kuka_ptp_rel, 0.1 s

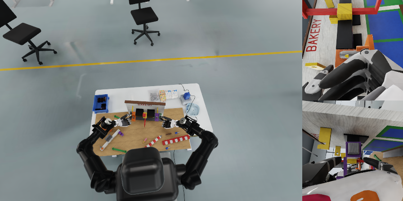R joints 75 -38 -20 73 72 -5 -29, 459 -113 192, 56 83 1, 9 -5 -99, 38, tips -25 115 190, -27 172 197, -32 130 140, -50 131 137, -69 135 136. L joints -54 29 -14 -59 -46 12 38, 494 141 177, 65 -76 7, 11 1 -99, 63, tips 26 107 192, 27 185 197, 33 132 138, 50 134 137, 68 137 134. Camera 8 -25 1314, 49 -1 -87, -2 -100 0

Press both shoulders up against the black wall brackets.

R: GRIP(43.6)
L: PTP_REL {A1 -0.27, A2 -0.36, A3 -0.01, A4 0.41, A5 0.06, A6 0.05, A7 0.06}
L: GRIP(69.2)
